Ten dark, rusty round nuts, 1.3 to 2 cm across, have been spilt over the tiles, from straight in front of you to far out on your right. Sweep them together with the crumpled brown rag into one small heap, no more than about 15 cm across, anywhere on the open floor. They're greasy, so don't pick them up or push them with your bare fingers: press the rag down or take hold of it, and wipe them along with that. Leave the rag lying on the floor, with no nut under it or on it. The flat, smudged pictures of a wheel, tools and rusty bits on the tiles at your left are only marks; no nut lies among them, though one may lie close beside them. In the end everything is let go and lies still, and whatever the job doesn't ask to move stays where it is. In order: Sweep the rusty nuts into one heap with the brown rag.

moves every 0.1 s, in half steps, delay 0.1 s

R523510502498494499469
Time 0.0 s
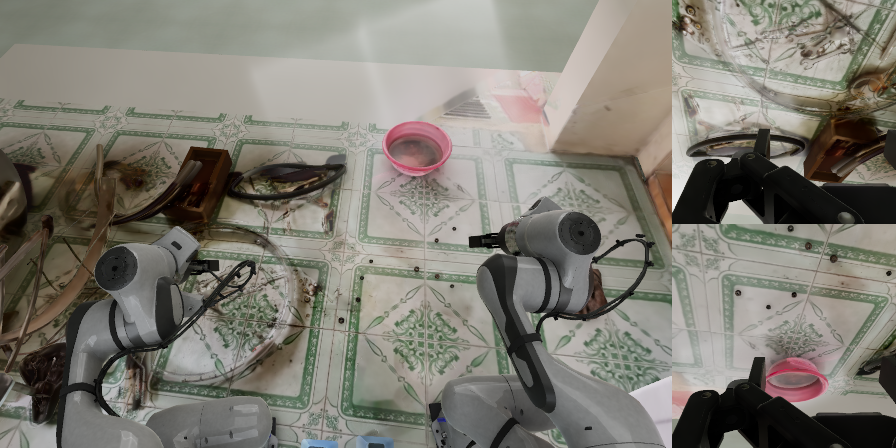C556 R591710379497587549400499494087e585668228 L408714366498589546400501493088e434667218

R545522504496486499469
R590542510492474499473
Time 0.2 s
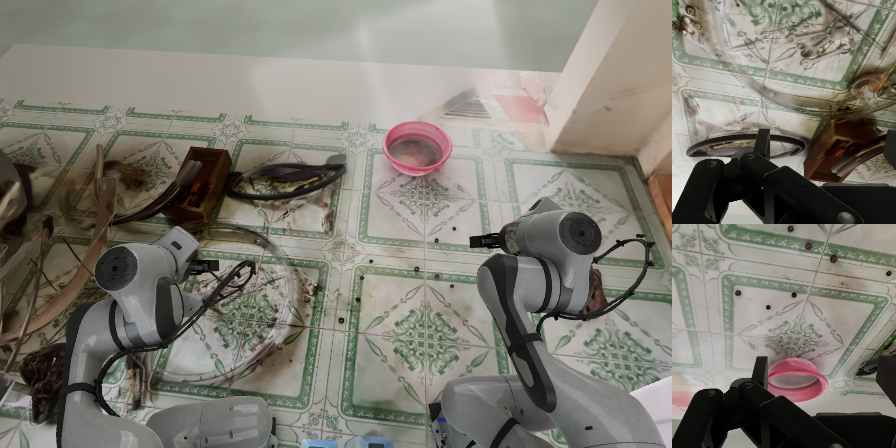C556 R594712379495587548400499491071e586668229 L408714366498589546400501493088e434667218

R625558514491464497482
R653570520487456495492
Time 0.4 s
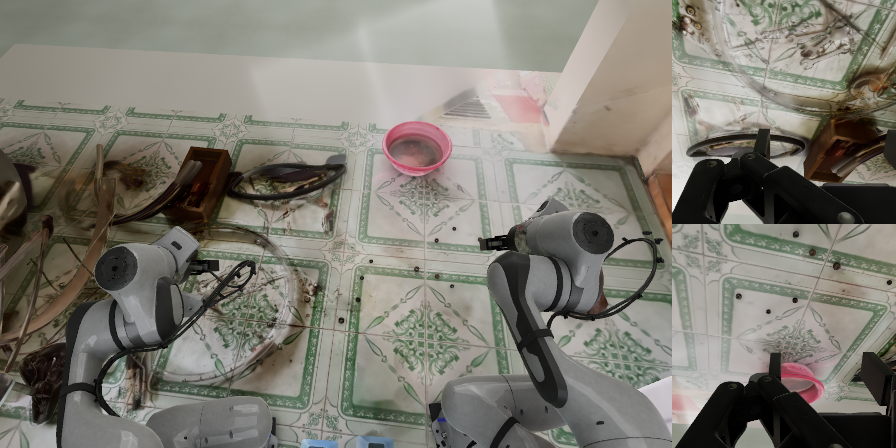C556 R600716379491588546401498485058e588666230 L408714366498589546400501493088e434667218

R667572527488452493500
R671574533486450491500
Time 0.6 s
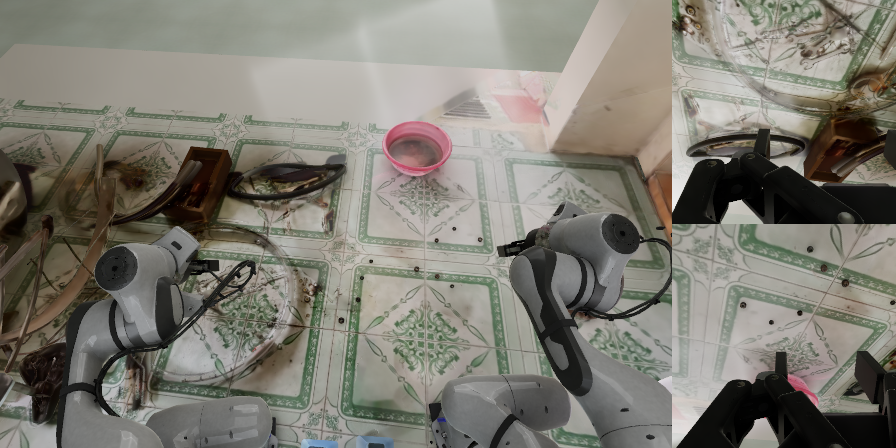C556 R614723379485590542404497471058e594662235 L408714366498589546400501493088e434667218

R676578537484448490500
R678580538481448487500
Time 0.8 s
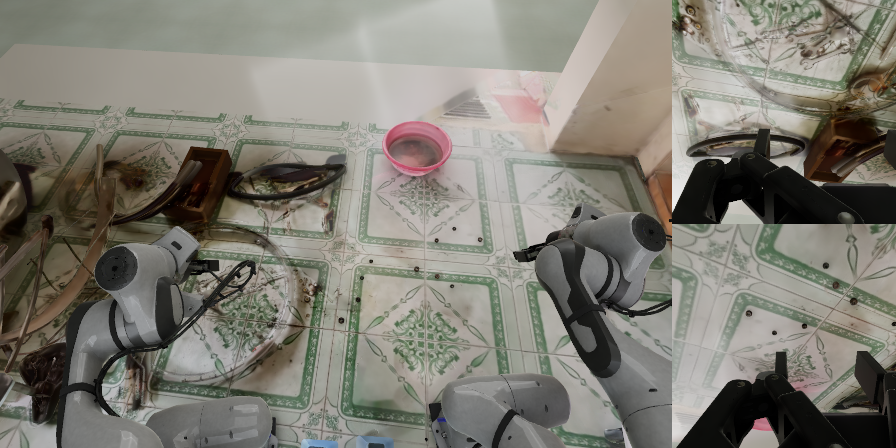C556 R626729380481591537409497459058e600658243 L408714366498589546400501493088e434667218

R681584536480448484500
R681586534480448480500
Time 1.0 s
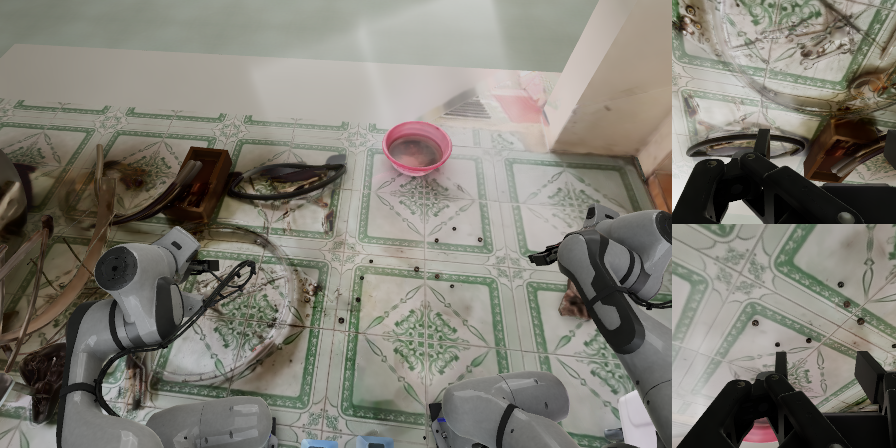C556 R635734382478592534413498451058e604655250 L408714366498589546400501493088e434667218

R681588528478448479500
R680590526477448477500
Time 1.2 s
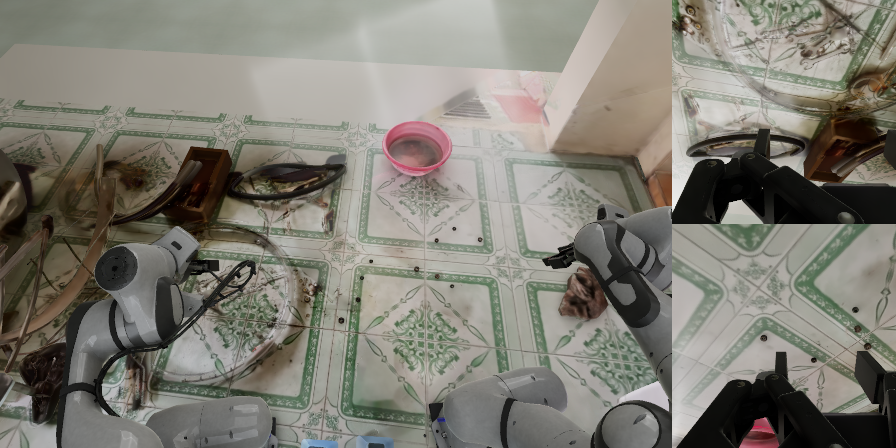C556 R648742383478594528420499440058e609651261 L408714366498589546400501493088e434667218

R662584523478454479500
R627556521482464480500
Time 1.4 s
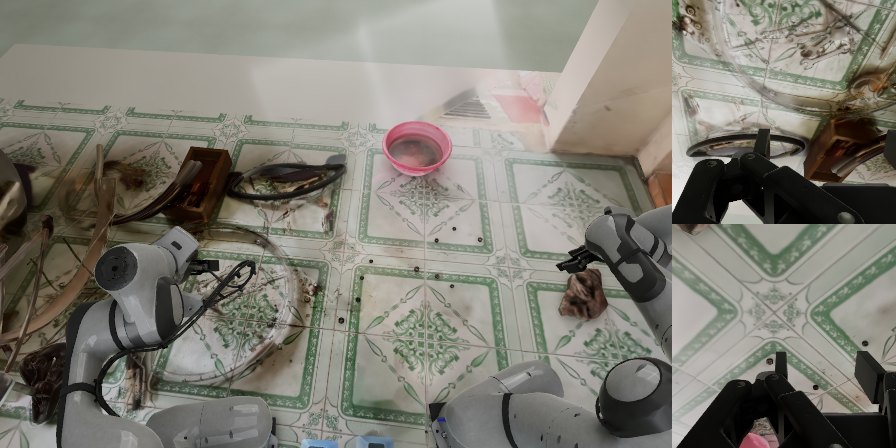C556 R660751384479595521427499431058e613649274 L408714366498589546400501493088e434667218

R612542520484468479500
R591528519488474481500
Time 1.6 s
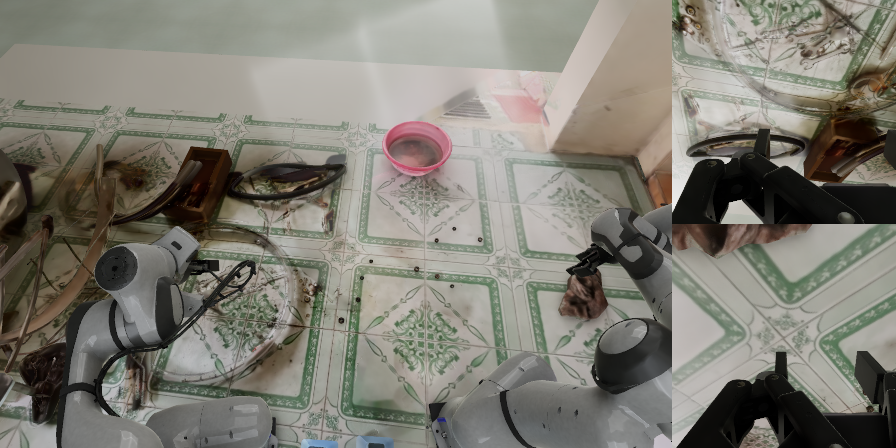C556 R668756385482597515433499426058e615648284 L408714366498589546400501493088e434667218

R606550518488468481500
R618578516485466477500
